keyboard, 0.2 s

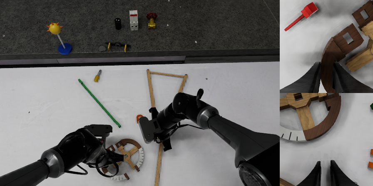R 35 684 194, -44 89 -12, -31 -3 95, 9. L -125 672 106, 0 100 2, 100 0 -3, 14. Camera 710, 0 88 48, 100 0 0

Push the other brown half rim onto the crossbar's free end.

R> a3 f6 s1 q1 x1 L> x14
